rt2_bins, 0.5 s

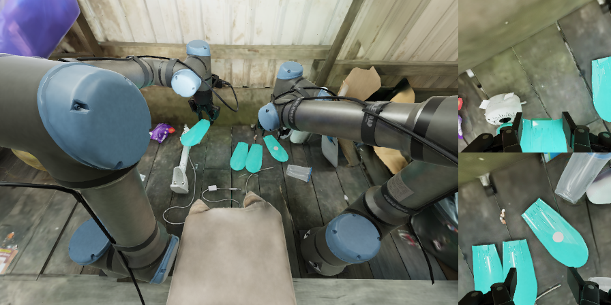R 445 -201 120, -1 0 -100, -33 -94 0, 66. L 502 86 159, -1 -2 -100, -47 -88 2, 53. Camera -118 0 765, 59 -2 -81, -1 -100 1

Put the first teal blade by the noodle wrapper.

0 148 193 105 126 125 139 65 104 231 124 131 125 65 140
